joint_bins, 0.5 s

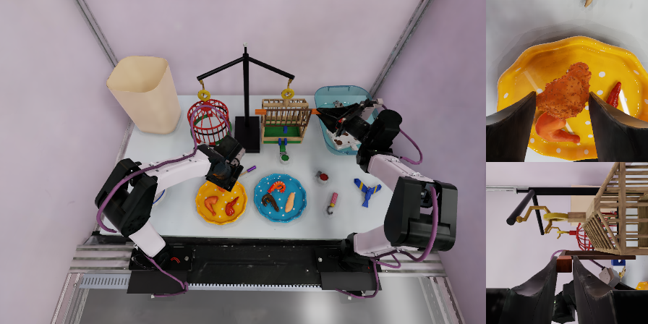R joints -10 86 45 40 -48 89, 404 -219 279, 78 63 1, 1 1 -100, 14. L joints -39 98 61 -37 -6 -11, 258 108 51, 29 -12 -95, -47 -88 -4, 51. Camera -123 9 849, 51 3 -86, 1 -100 -3

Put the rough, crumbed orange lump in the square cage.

129 128 127 128 129 128 0 88 120 117 183 71 100 31
